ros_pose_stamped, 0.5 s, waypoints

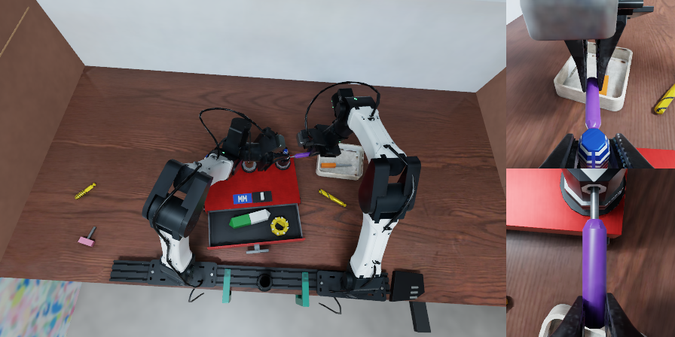R 398 -125 101, -10 41 -90, 97 24 0, 13. L 376 -33 133, 21 -92 -34, -98 -22 0, 15. Camera -15 52 931, 38 1 -92, 7 -100 1
right_pose: {position: {x: 0.3982, y: -0.1249, z: 0.1011}, orientation: {x: -0.601, y: -0.769, z: -0.134, w: 0.173}}
right_gripper: {position: 0.0129}
left_pose: {position: {x: 0.3755, y: -0.0333, z: 0.1326}, orientation: {x: 0.639, y: -0.510, z: 0.449, w: 0.359}}
left_gripper: {position: 0.0147}

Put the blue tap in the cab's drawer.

right_pose: {position: {x: 0.3963, y: -0.1216, z: 0.0991}, orientation: {x: -0.600, y: -0.769, z: -0.133, w: 0.176}}
right_gripper: {position: 0.0000}
left_pose: {position: {x: 0.3758, y: -0.0353, z: 0.1646}, orientation: {x: 0.630, y: -0.512, z: 0.464, w: 0.353}}
left_gripper: {position: 0.0000}
